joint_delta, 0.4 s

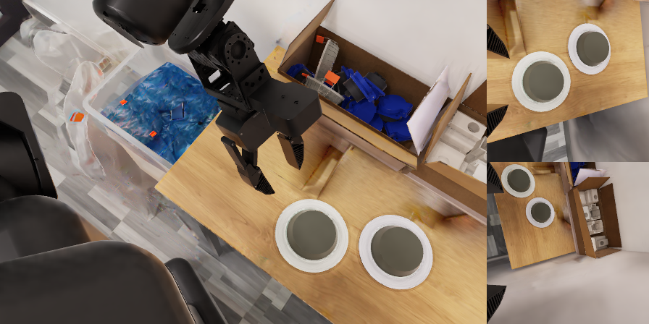R joints -45 -171 -3 -117 -170 69 7, 264 -229 447, 57 9 -81, 15 -99 0, 94. L joints 25 117 29 -141 86 35 -20, 318 120 127, 10 -54 -84, -98 -19 1, 53. Camera 167 -4 674, 20 30 -93, 83 -55 0

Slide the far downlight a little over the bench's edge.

L581719606563661492598499
